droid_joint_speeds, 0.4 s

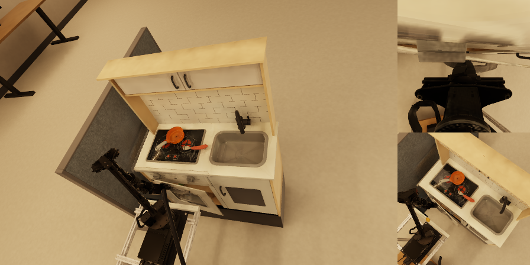R joints 57 42 43 -65 33 -67, 179 121 -114, 35 -41 -84, 6 -89 46, 0. Camera -175 -510 890, 51 42 -75, 27 -91 -32

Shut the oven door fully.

[-0.10, 0.06, -0.01, -0.50, 0.11, 0.37, 1.00]
